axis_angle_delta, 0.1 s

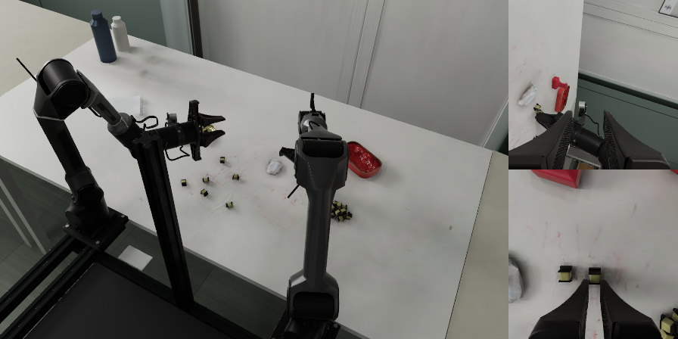R 401 -115 23, 11 1 -99, 1 -100 -1, 12. L 328 124 166, 86 -48 -18, 26 12 96, 33. Camera -400 -388 925, 60 33 -72, 49 -87 0

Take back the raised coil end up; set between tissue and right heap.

right gripper: 2.7
left gripper: 3.4
